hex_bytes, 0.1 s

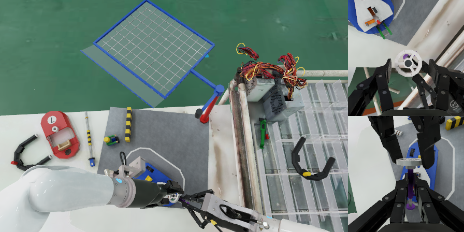R 51 759 -21, -79 57 24, 37 12 92, 8. L 29 739 -9, 54 84 -5, 74 -45 50, 59. Camera 918, 4 94 34, 100 -4 0

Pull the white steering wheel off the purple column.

8057FF802800800800FFF8067F17FD80D7FE818D2C
